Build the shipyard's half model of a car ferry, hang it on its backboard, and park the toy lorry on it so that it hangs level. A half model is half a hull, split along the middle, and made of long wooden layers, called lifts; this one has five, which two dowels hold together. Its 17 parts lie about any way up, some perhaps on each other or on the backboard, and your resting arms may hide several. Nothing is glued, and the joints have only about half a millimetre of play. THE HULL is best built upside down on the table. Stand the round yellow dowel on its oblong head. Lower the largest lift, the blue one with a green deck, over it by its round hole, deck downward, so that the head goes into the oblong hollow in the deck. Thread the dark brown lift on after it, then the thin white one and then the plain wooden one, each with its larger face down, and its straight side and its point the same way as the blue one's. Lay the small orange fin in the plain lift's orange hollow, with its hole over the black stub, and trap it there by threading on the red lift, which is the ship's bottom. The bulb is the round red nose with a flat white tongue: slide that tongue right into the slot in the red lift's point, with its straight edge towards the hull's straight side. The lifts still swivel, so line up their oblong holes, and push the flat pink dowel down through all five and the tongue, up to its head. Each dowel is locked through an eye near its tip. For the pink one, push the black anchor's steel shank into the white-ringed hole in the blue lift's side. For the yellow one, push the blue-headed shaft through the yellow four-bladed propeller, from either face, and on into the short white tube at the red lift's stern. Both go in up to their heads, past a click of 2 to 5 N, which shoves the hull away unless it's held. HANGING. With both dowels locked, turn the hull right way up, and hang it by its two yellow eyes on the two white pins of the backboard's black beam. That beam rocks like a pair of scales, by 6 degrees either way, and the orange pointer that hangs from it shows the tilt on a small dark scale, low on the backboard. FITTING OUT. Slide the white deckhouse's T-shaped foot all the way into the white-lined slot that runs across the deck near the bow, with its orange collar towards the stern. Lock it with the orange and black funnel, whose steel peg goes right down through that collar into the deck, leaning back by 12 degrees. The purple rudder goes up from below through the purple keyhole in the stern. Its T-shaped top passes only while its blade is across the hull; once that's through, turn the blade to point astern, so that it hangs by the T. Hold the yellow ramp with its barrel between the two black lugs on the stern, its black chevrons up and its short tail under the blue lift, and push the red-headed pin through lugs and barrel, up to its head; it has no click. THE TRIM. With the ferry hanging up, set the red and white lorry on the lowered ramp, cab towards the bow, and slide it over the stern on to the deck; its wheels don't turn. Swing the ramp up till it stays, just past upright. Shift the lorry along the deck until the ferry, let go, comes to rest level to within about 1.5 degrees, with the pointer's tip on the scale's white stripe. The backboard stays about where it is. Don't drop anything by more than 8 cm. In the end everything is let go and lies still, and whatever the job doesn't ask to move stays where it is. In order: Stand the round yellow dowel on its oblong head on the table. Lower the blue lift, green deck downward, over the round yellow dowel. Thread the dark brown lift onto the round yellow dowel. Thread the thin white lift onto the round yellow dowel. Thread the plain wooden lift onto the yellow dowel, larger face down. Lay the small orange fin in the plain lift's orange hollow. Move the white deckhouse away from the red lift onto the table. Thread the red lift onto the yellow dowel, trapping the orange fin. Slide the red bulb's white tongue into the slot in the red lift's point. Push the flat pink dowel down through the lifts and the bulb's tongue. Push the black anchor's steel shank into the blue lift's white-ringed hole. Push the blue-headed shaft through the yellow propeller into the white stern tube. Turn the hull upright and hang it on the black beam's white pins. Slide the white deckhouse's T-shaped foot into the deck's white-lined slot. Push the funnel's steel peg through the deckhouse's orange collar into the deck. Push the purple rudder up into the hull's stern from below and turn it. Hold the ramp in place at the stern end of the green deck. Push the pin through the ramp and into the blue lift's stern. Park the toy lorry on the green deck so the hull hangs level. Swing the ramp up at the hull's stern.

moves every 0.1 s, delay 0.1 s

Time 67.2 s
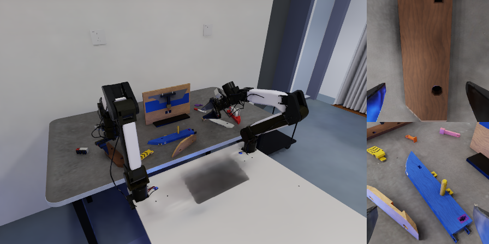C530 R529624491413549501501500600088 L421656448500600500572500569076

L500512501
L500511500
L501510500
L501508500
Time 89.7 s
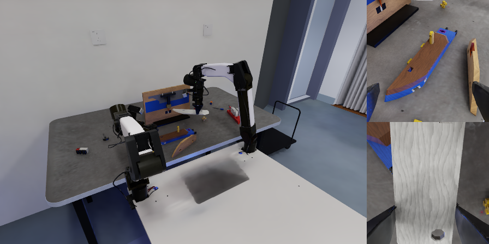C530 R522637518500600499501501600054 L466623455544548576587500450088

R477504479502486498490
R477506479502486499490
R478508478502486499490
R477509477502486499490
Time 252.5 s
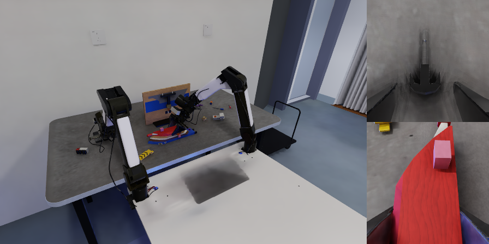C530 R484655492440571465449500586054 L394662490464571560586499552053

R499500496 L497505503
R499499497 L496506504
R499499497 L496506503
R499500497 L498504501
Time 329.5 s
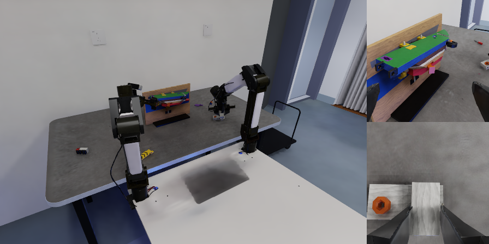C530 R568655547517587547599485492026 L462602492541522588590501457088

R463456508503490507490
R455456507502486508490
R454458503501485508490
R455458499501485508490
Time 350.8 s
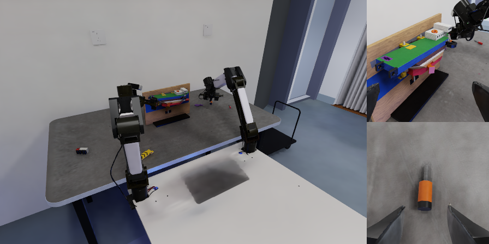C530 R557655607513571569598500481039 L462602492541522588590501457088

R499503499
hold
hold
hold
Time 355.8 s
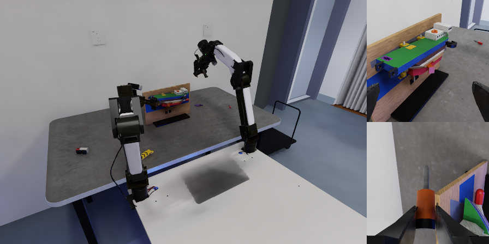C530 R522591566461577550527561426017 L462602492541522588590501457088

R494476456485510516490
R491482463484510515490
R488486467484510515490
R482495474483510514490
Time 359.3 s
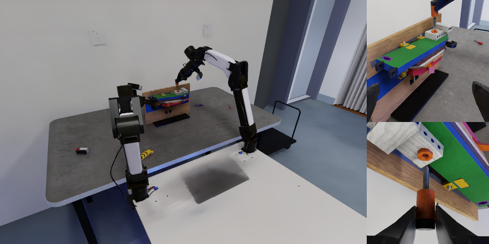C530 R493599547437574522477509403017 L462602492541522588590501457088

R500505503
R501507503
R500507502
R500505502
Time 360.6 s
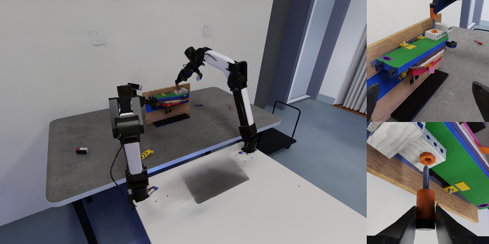C530 R493601548436574520478508403017 L462602492541522588590501457088

R501508502
R500507502
R500505502
R500504501
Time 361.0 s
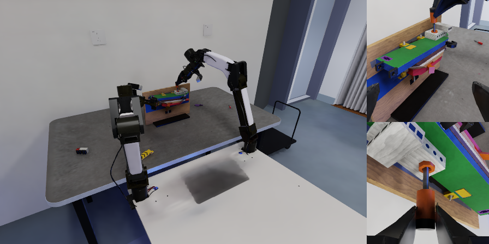C530 R493604549437575519478507403017 L462602492541522588590501457088

R501503501
R501504501
R500502501
hold
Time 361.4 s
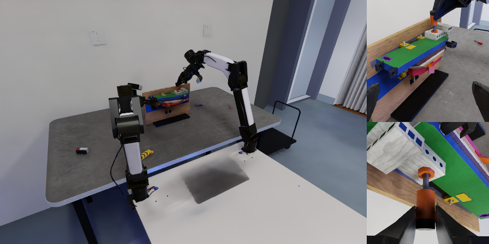C530 R493605549437575519478507403017 L462602492541522588590501457088

hold
hold
R501504501500500499506
R501507501
R501507501
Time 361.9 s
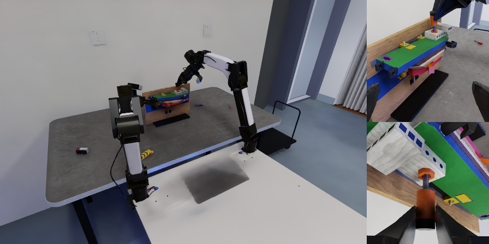C530 R493607549438576519479507403017 L462602492541522588590501457088

R501506501
R502507501500501499500
R502508501
R501508501
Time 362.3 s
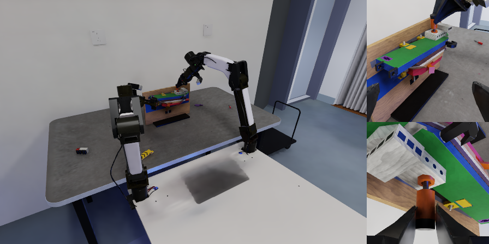C530 R493608549437575520479507403017 L462602492541522588590501457088

R501507501
R501506501
R502505501
R502505501
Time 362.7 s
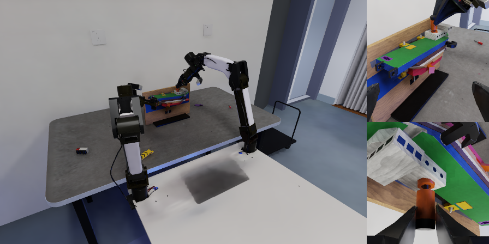C530 R494608549437575520479507403017 L462602492541522588590501457088

R501504501
R501503500
R502503500
R502502501
R501502500
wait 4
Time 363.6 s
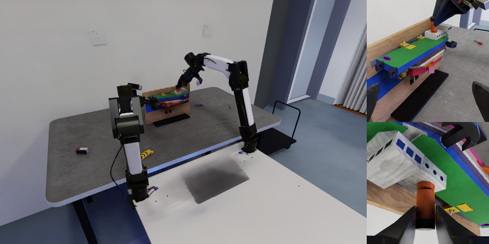C530 R494609549438576520478508403017 L462602492541522588590501457088

R501502501
R502502501
R501502499
R500502498
R499501499
R500500502
R500500501
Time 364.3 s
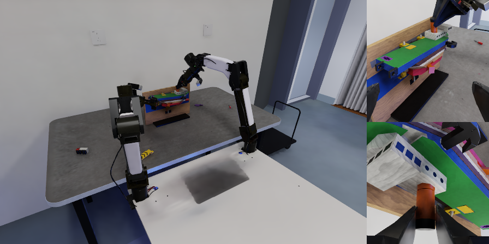C530 R494610549438576520478508403017 L462602492541522588590501457088

R500500499
hold
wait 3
R500500500500499500514
R500500500500499500513
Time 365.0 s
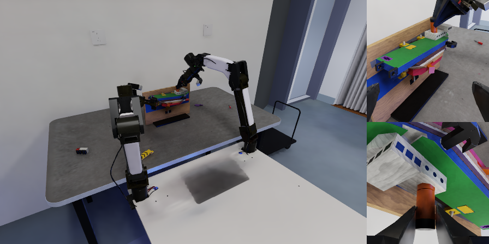C530 R494610549439577520478507403022 L462602492541522588590501457088

R498498499500499502508
R497495499
R497494499
R498494499
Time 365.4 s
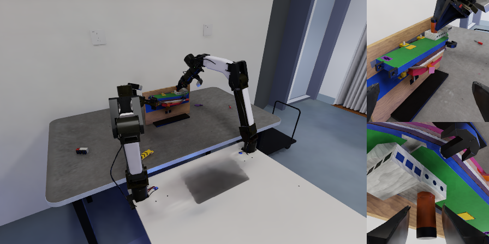C530 R494611549439577519478507403029 L462602492541522588590501457088

R499496499
R499497500
hold
hold
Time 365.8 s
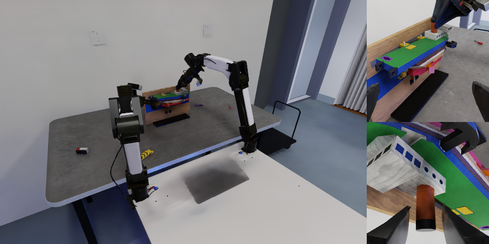C530 R494610549438576520478507403029 L462602492541522588590501457088

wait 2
R508492497
R515483495
R524480499499500500500
R528484504
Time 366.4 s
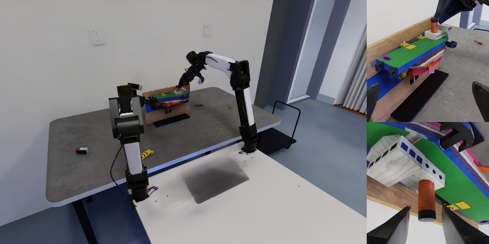C530 R498604549437575520478507403029 L462602492541522588590501457088

R529501514497500501500
R525511520496499502500
R523516523496499503500
R515513516497499502500
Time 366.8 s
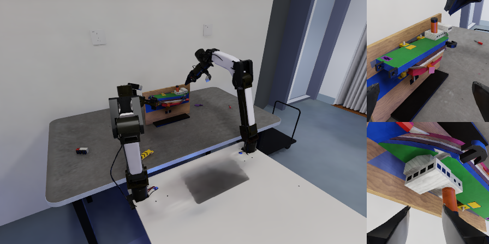C530 R509606556435574517476502403029 L462602492541522588590501457088

R514513516498499503500
R517515519498500504500
R522520524498501504500
R515515517
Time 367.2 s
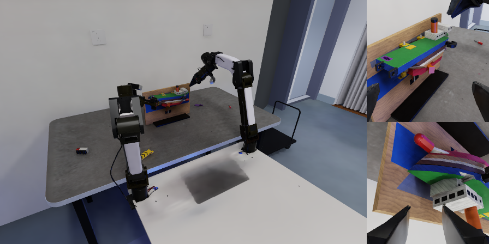C530 R517612564433572516475498403029 L462602492541522588590501457088

R513515516499500502500
R516518519499500503500
R522523524498502503500
R515517517
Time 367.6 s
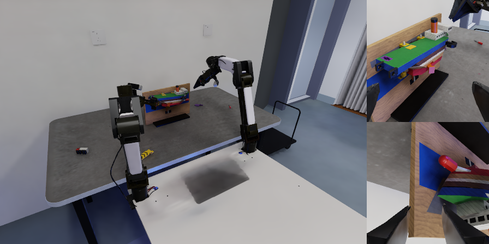C530 R524618571430570516473495404029 L462602492541522588590501457088

R512516516500501501500
R513520519500502500500
R518526524499503500500
R514520518
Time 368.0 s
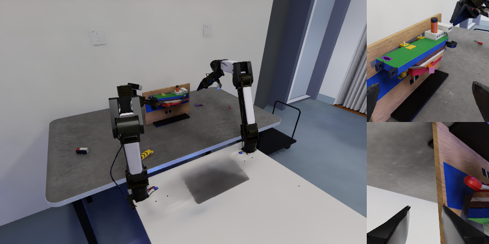C530 R530625578431570518470494405029 L462602492541522588590501457088

R510519517500502499500
R510522520501503498500
R513529523500504497500
R513523518500504497500
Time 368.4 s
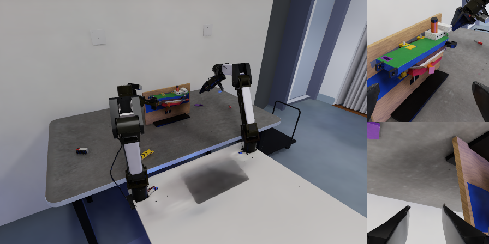C530 R534633585432571520466494406029 L462602492541522588590501457088

R512522517501503496500
R512525520501504495500
R513532521500504495500
R511525516500504496500
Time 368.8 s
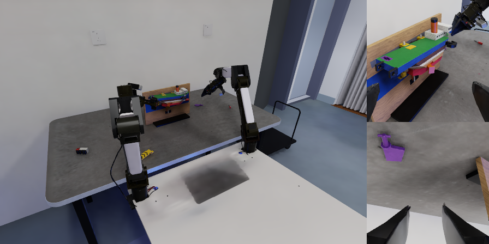C530 R538642592436573523462496408029 L462602492541522588590501457088

R510520514500503496500
R509518513500503497500
R509520510500503497500
R508517508500502497500
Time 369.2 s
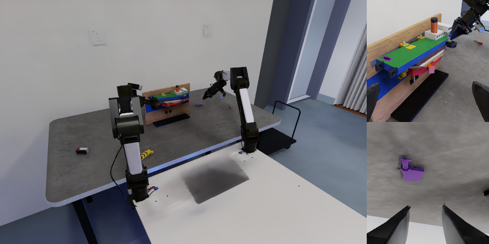C530 R541648596439575526459498409029 L462602492541522588590501457088

R506514507500502497500
R505513506499502498500
R505511505
R505510505499501498500
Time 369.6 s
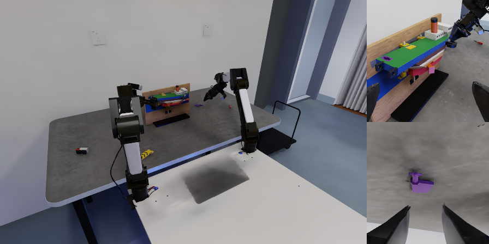C530 R543652598441576526458498409029 L462602492541522588590501457088

R505510505
R505511504499502498500
R505511502499502498500
R503508501
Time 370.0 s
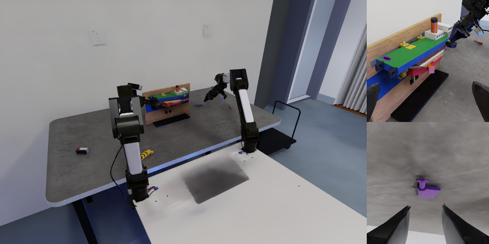C530 R544653600441576527457499410029 L462602492541522588590501457088

R502506500
R502506500
R502506500
R502505500
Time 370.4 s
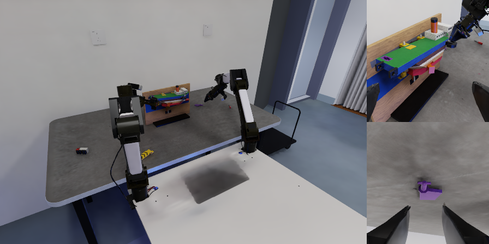C530 R544654600442577528457500410029 L462602492541522588590501457088

R501504500
R501503500
hold
hold
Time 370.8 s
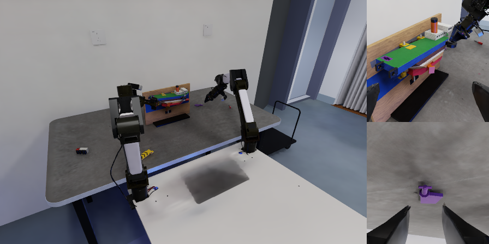C530 R544655600443577527456499410029 L462602492541522588590501457088

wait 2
R495507502
R491513505500501499500
R492511505
R491508504
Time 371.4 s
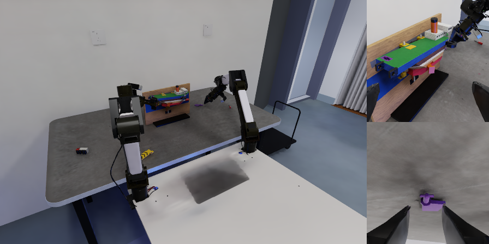C530 R543659601444578527455498411029 L462602492541522588590501457088

R491506505
R493506505
R495505504
R494504503
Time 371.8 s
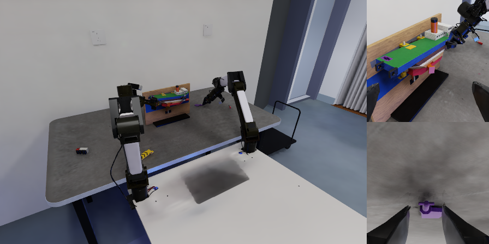C530 R541662602444578528455499411029 L462602492541522588590501457088

R495503503
R494504503
R494504503
R494504503
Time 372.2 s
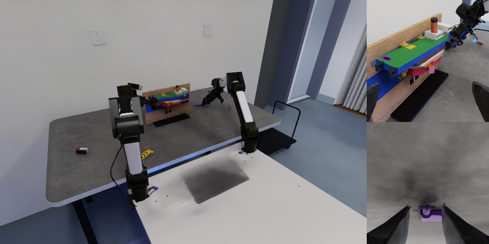C530 R539664603444578528455499411029 L462602492541522588590501457088

R496501502
R498499501
R499499501501501500471
R499499501501501500471
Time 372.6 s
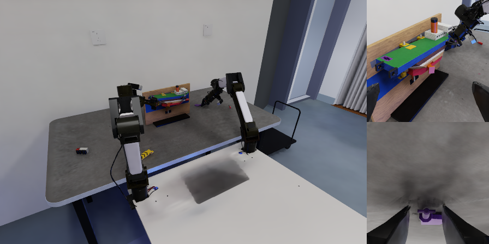C530 R538664603444578528455499411015 L462602492541522588590501457088

R499498501501500500485
R500499500500500500486
R500499500500500500486
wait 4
R500499500500500500518
R499499500500500500518
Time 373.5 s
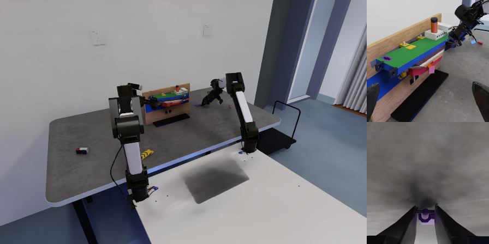C530 R539664604444578528454499411019 L462602492541522588590501457088

R499499500500500500513
hold
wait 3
R506491497
R513483493
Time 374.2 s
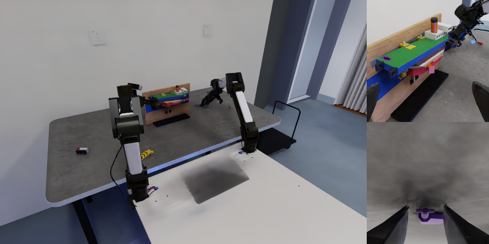C530 R539664603444578528454499411032 L462602492541522588590501457088

R517477492
R518478491
R510488493
R502497496
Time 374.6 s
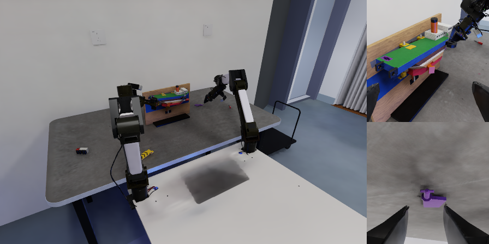C530 R545655601445578529453500412032 L462602492541522588590501457088

R500502498
R499502498
R499502498
R499502498
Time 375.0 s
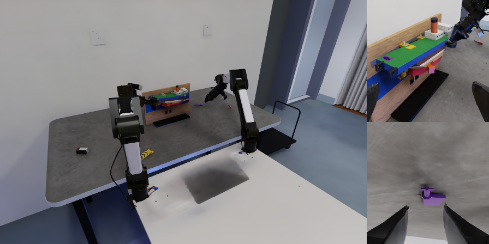C530 R545655601444578529453499412032 L462602492541522588590501457088

hold
hold
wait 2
R496507503500499500500
R493513504
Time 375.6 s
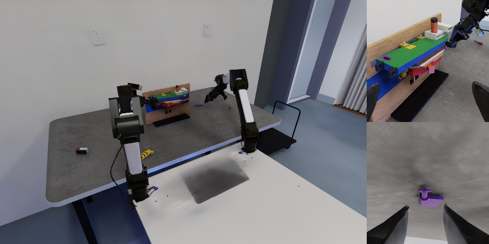C530 R544656601444578528454499411032 L462602492541522588590501457088

R492516504500498500500
R495512503
R496509504
R496507504
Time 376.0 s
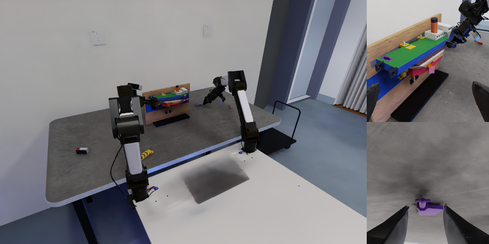C530 R542660602443578527456499410032 L462602492541522588590501457088

R496507503
R495508503
R495508503
R496508503
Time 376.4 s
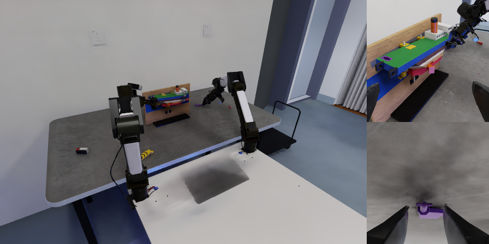C530 R540662602443578527457499410032 L462602492541522588590501457088

R498506503
R499504503
R501503502
R501503501500501499468
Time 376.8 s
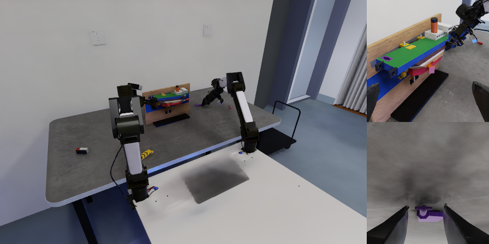C530 R539663603443577527457499410032 L462602492541522588590501457088

R501503501500501499468
R501503501500501499483
R501503501499501500486
R501503500499501500486
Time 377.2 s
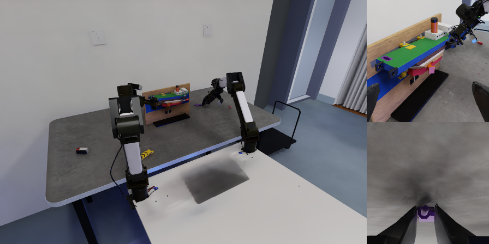C530 R539663603443577527456500410015 L462602492541522588590501457088

R501502499499501499486
R501502499
R502502499
R502502500
R501502500
R501502500
R501502500
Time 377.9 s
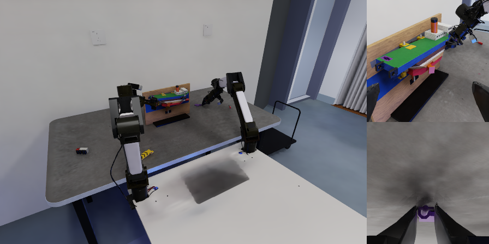C530 R539663603443577528456500410015 L462602492541522588590501457088

R501502500
R501502500
R501502500
R501502500
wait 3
R502491498 L507512505499497506460
R504481495 L515524511498494511460
R503478493 L514525512498493512460
